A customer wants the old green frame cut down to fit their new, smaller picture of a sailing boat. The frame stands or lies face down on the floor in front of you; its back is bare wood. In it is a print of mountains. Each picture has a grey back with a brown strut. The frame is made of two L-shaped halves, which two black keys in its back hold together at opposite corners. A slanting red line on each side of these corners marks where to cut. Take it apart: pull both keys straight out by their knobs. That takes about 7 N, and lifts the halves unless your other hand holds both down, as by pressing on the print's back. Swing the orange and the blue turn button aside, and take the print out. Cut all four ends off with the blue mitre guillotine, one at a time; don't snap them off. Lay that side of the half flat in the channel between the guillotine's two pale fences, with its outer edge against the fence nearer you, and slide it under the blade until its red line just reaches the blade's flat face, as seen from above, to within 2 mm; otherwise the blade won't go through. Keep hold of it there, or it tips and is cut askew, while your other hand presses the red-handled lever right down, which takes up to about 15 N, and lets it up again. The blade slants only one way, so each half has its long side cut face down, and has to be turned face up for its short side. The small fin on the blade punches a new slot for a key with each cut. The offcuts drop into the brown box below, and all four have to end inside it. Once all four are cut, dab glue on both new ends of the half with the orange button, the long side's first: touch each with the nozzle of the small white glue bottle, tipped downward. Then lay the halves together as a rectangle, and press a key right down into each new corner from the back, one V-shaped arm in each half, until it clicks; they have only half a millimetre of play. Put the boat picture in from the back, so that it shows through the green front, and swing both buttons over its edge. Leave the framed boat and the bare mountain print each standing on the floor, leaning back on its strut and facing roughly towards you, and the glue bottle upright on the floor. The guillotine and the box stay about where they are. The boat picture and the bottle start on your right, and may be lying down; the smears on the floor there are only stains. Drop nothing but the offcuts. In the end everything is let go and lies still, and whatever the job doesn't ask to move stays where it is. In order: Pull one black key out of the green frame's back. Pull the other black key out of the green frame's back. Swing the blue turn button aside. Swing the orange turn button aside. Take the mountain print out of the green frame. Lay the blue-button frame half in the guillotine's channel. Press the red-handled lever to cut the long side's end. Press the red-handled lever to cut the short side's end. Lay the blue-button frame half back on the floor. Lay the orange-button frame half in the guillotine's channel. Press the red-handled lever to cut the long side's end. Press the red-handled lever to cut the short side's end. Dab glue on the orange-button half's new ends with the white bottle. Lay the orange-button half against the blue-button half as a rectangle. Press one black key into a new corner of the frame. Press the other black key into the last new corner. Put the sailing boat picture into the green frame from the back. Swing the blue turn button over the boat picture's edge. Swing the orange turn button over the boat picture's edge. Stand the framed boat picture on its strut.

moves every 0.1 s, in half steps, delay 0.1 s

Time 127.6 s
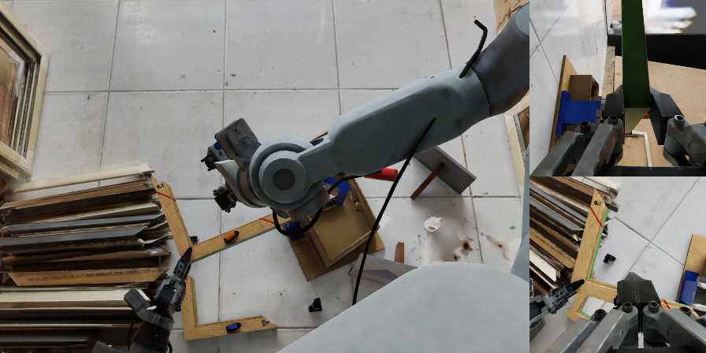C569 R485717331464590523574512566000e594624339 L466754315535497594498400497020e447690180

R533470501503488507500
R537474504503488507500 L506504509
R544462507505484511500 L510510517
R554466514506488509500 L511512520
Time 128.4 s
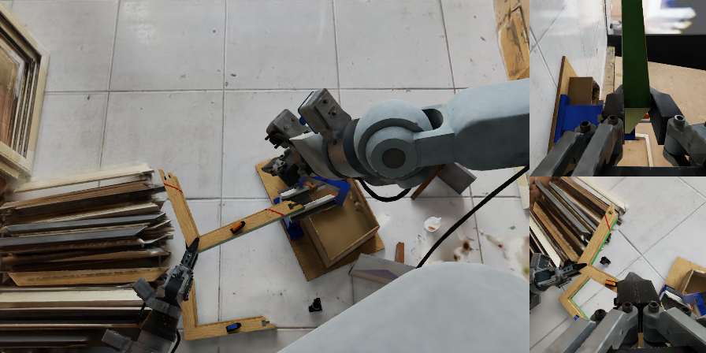C569 R503702335446582521555516582000e629613317 L470757322534496594498400497020e450693186

R566486510505490506500 L518520527
R568490511507490505500 L516518529
R570498508506492502500 L510512517
R571502511506492502500 L502506504
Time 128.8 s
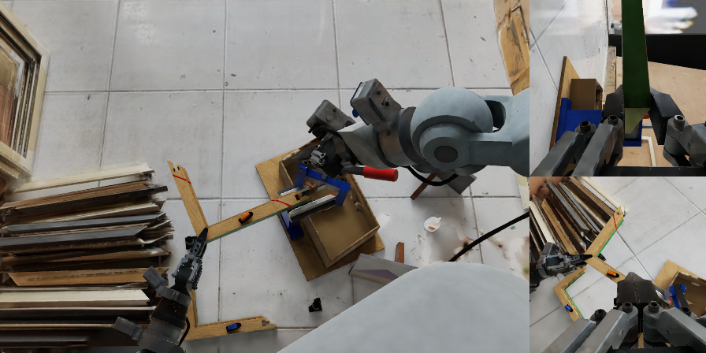C569 R516699338441578520548513587000e642610300 L474759328534496594498400497020e452694192

R572510509506494502500 L500504497
R574516510504496501500
R573518505503496500500
R573518508504498498500e514466453
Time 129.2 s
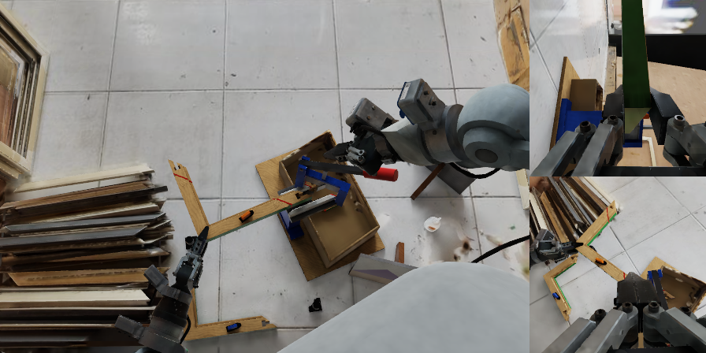C569 R530700340439576521543510590000e648606286 L474760328534497594498400497020e452695193

R573522508504498498500e509462460
R572522509505496496500
R574524510505498496500
R573524508504498498500
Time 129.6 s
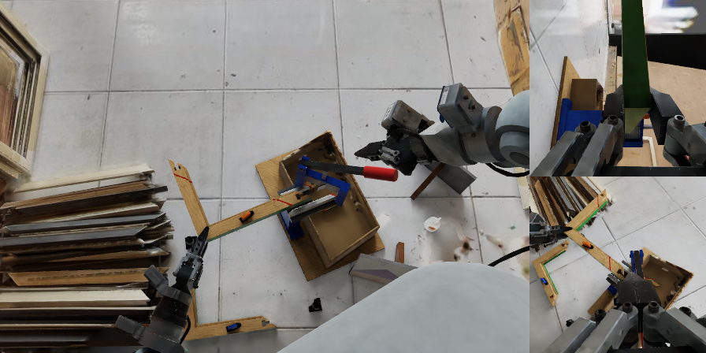C569 R543703342439576523540505591000e650601278 L474760327534497594498400497020e452694193

R548520502 Le487496501
R544518504502502497500 Le487496501
R542516500
R549520500500500497500
